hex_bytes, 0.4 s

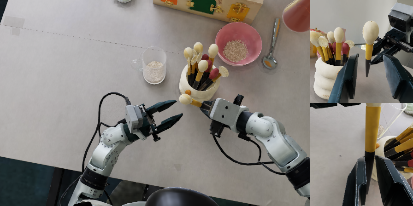R 125 772 191, -69 58 44, 38 -24 89, 12. L 48 749 179, 87 -29 40, 34 -24 -91, 34. Camera 908, 0 97 25, 100 0 0

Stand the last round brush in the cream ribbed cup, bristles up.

8507CE83382C83381AFFF80080080080080080095D
